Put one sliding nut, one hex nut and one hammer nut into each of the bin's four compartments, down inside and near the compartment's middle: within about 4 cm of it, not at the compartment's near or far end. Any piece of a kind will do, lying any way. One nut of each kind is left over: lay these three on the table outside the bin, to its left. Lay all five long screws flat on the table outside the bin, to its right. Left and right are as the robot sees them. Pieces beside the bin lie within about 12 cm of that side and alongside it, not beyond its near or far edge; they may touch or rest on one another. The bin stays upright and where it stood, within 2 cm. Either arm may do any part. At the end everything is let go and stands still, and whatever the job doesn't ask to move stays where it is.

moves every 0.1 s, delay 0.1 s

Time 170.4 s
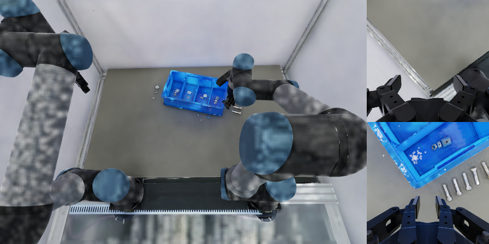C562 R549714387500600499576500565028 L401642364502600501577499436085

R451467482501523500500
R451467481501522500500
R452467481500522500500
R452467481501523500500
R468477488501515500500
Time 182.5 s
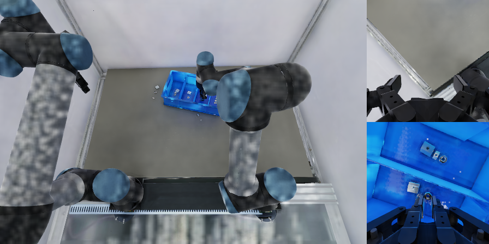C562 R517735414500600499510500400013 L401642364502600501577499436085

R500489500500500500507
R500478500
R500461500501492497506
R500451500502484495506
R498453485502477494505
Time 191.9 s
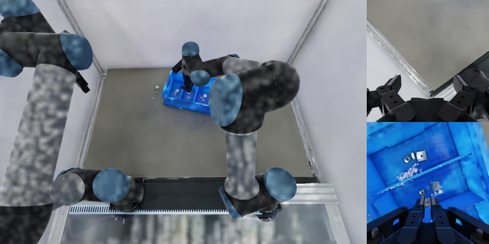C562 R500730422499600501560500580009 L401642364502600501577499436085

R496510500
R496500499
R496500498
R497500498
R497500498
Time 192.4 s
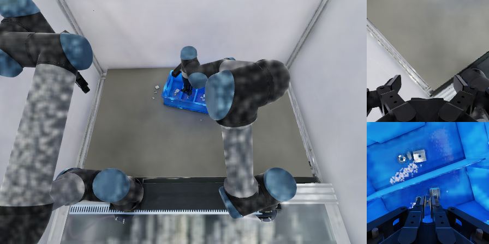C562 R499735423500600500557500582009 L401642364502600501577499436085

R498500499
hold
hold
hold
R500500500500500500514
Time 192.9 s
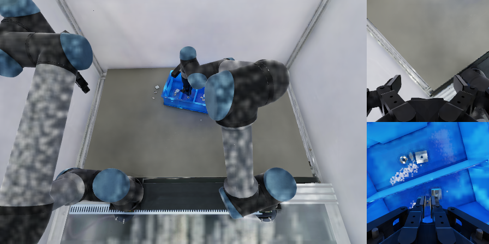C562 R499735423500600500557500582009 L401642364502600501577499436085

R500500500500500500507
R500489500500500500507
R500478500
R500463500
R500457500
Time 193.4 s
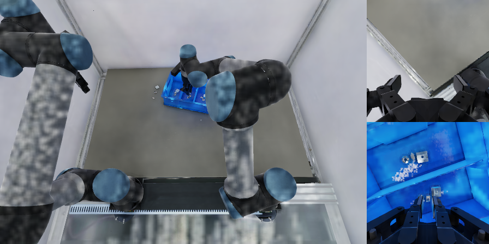C562 R499731423500600499557500582016 L401642364502600501577499436085

R500452500
R500452501
R518456493501500500540
R536460485501500500540
R551462477500500501540
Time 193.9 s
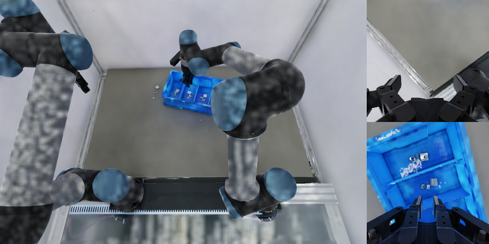C562 R504711420501600500557500582030 L401642364502600501577499436085

R553462478500500501540
R554463478500501500540
R554463478500501500531
R554464478500501500520
R554464477500501500508
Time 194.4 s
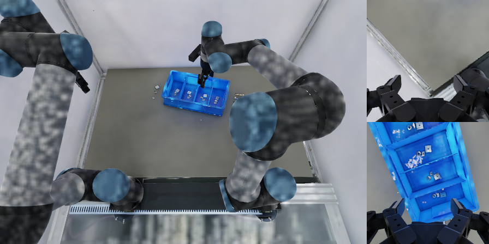C562 R524696411500600500557500582081 L401642364502600501577499436085

R536477485
R518489493
R504500500
R503500500
R502500500
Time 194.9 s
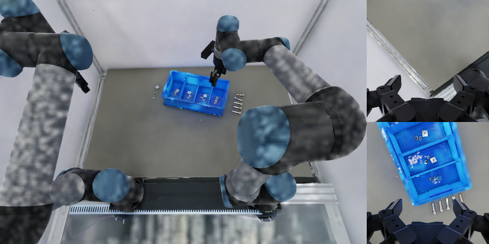C562 R535689407500600500557500582085 L401642364502600501577499436085

hold
hold
hold
hold
hold
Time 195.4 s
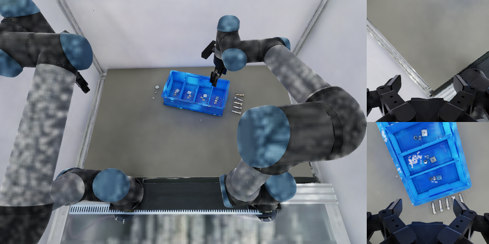C562 R535689407500600500557500582085 L401642364502600501577499436085

hold
hold
hold
hold
hold
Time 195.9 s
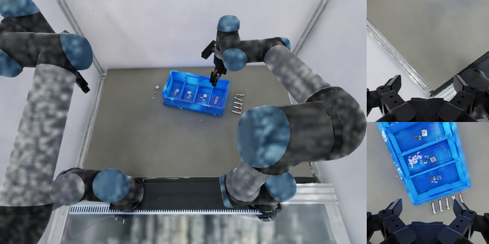C562 R535689407500600500557500582085 L401642364502600501577499436085

hold
hold
hold
hold
hold
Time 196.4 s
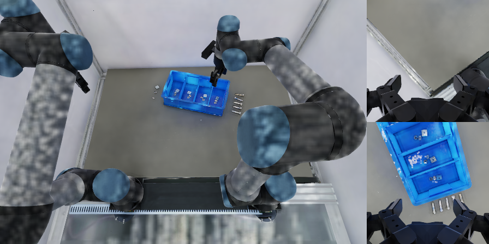C562 R535689407500600500557500582085 L401642364502600501577499436085

done
